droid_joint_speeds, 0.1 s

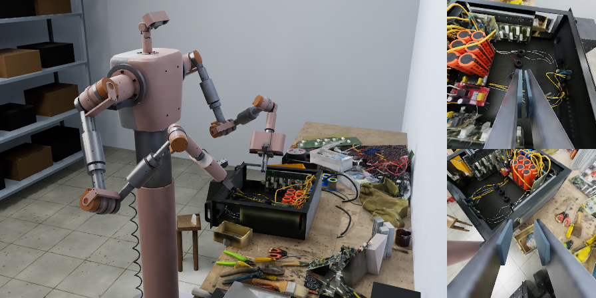R joints 123 -58 -95 -110 61 99 -18, 453 -294 211, 44 47 -77, 73 -68 0, 27. L joints -117 -99 123 -93 -39 88 39, 507 8 159, 6 -69 -72, -100 -9 0, 3. Camera 941 -1678 879, -32 88 -34, 94 34 0

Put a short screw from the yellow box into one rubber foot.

[0.00, 0.00, 0.00, 0.00, 0.00, 0.00, 0.00, 0.66, 0.01, -0.09, 0.07, 0.26, 0.08, -0.22, 0.07, 0.99]
